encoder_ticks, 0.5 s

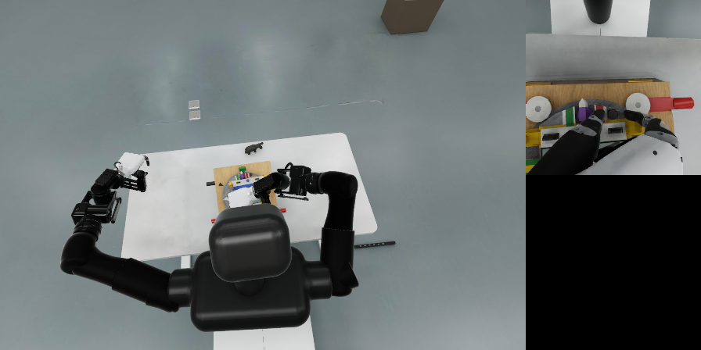R joints 107 -13 -30 87 -89 -12 28, 298 37 110, -14 5 -99, -6 100 6, 23, tips -3 144 197, -3 170 212, -20 118 166, -41 123 160, -62 131 156. L joints -92 68 26 -68 80 2 -17, 511 415 175, 27 -24 -93, 92 -20 32, 26, tips 13 119 201, 14 166 216, 27 115 170, 49 119 164, 70 124 158. Camera -108 -35 1151, 49 -3 -87, -8 -100 -1
3267,1895,1712,3032,1030,1910,2363,23,-3,144,197,-3,170,212,-20,118,166,-41,123,160,-62,131,156,1000,2824,2340,1277,2956,2072,1853,26,13,119,201,14,166,216,27,115,170,49,119,164,70,124,158

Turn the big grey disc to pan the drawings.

3251,1907,1707,3015,1023,1902,2364,28,-3,144,197,-3,170,212,-19,118,166,-41,123,160,-62,131,156,1000,2824,2340,1277,2956,2072,1853,30,13,119,201,14,166,216,27,115,170,49,119,164,70,124,158
